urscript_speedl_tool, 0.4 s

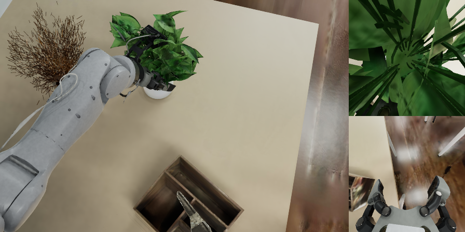R 336 712 31, 38 58 72, 87 3 -48, 121. L -51 834 545, 43 76 48, 75 0 -66, 119. Camera 905, 0 90 44, 100 0 0

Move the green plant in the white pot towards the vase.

speedl(in_tool([0.000, 0.000, 0.000, 0.00, 0.00, 0.00]), a=5) # right
rq_move(0) # right
speedl(in_tool([-0.012, 0.001, -0.032, 0.00, 0.00, 0.00]), a=5) # left
rq_move(0) # left
